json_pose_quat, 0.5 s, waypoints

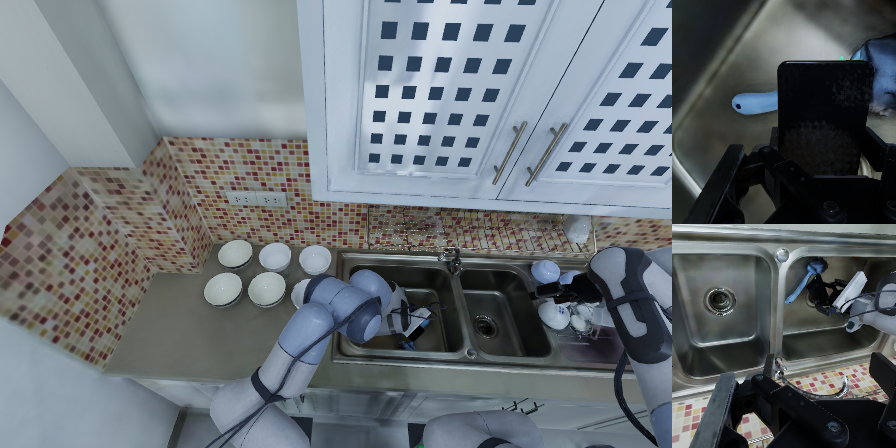R 339 -500 566, 24 33 -91, -8 94 32, 88. L 461 -221 68, 0 -39 -92, -65 70 -30, 74. Camera -105 68 1345, 67 3 -74, 5 -100 0
{"right": {"position": [0.339, -0.500, 0.566], "rotation": [0.124, -0.020, 0.978, 0.168], "gripper": 0.088}, "left": {"position": [0.461, -0.221, 0.068], "rotation": [0.069, 0.337, -0.920, 0.187], "gripper": 0.074}}

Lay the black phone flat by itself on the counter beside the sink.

{"left": {"position": [0.451, -0.209, 0.119], "rotation": [0.068, 0.348, -0.919, 0.174], "gripper": 0.034}}
